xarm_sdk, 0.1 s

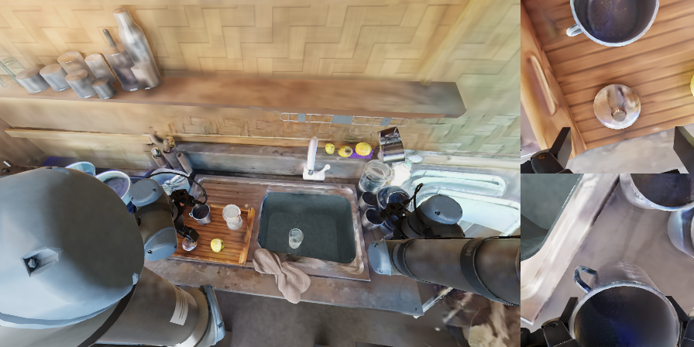R 367 -388 235, 1 0 -100, 54 -84 0, 73. L 323 344 275, 0 0 -100, -30 -95 0, 87. Camera 74 2 1055, 57 10 -82, 12 -99 -4
right.set_servo_cartesian([366.7, -387.5, 234.6, 179.9, -0.3, 32.8])
right.set_gripper_position(709)
left.set_servo_cartesian([322.7, 343.8, 275.5, -180.0, 0.1, -17.3])
left.set_gripper_position(845)

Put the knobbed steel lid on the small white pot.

right.set_servo_cartesian([366.7, -387.5, 234.6, 179.9, -0.2, 32.7])
right.set_gripper_position(316)
left.set_servo_cartesian([322.7, 343.7, 275.3, -180.1, 0.1, -17.3])
left.set_gripper_position(811)
